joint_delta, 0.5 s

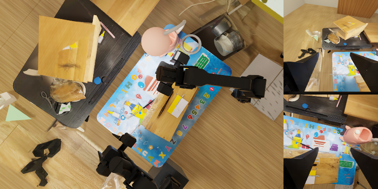R joints 31 97 93 -66 13 16, 349 -119 191, 39 -2 -92, 20 -97 11, 86. L joints -1 70 73 -43 0 -1, 353 273 282, 77 -2 -64, -1 -100 2, 86. Camera 338 64 1485, 3 -3 -100, -78 -62 0

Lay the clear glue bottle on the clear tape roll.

R606767700650446562500
